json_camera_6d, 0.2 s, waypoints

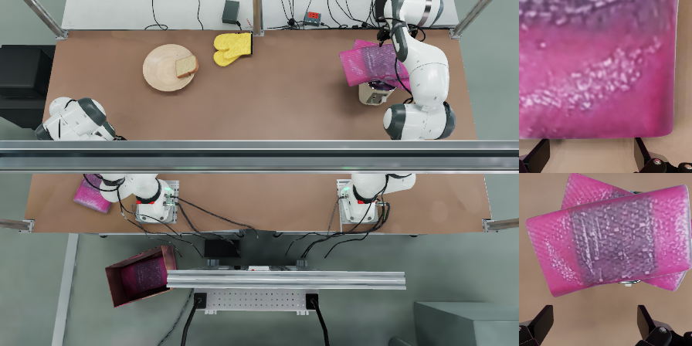R 571 -553 1367, 0 31 95, 100 5 -2, 89. L -773 -167 1705, 0 25 97, -96 -26 7, 89. Camera 2358, 0 -25 -97
{"right": {"position": [0.571, -0.553, 1.367], "rotation": [0.050, -0.950, 0.307, 0.999, 0.047, -0.019], "gripper": 0.089}, "left": {"position": [-0.773, -0.167, 1.705], "rotation": [-0.268, 0.934, -0.238, -0.964, -0.260, 0.065], "gripper": 0.089}}

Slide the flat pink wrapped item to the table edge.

{"right": {"position": [0.571, -0.553, 1.367], "rotation": [0.050, -0.950, 0.307, 0.999, 0.047, -0.019], "gripper": 0.089}, "left": {"position": [-0.789, -0.123, 1.693], "rotation": [-0.216, 0.946, -0.243, -0.976, -0.210, 0.052], "gripper": 0.089}}
